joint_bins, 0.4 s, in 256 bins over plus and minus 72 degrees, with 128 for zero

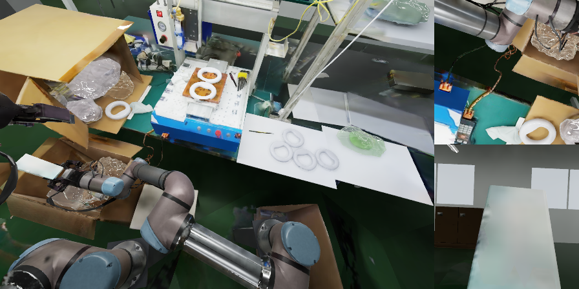R joints 147 -1 35 -211 -77 179, 393 652 55, 34 94 -4, 94 -34 2, 60. L joints 71 -127 112 -102 -82 -16, 368 358 424, 49 -2 -87, 1 100 -2, 88. Camera 73 -1 760, 48 -13 -87, -13 -99 8

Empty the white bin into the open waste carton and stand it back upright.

128 128 129 118 128 130 60 128 128 128 128 128 128 255
